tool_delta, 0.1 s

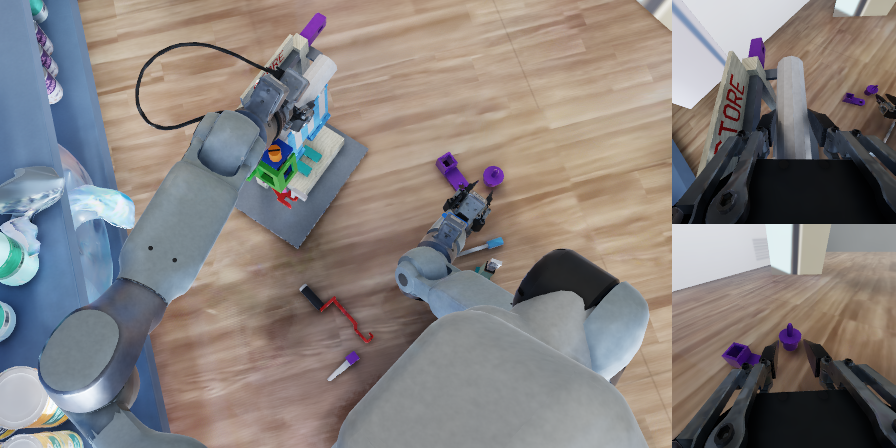R 324 1358 469, 54 44 72, 80 0 -60, 37. L -62 1068 545, 30 72 63, 82 14 -55, 43. Camera 1433, 0 96 27, 100 0 0

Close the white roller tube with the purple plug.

R499501520499504500491 L500500500500500500457
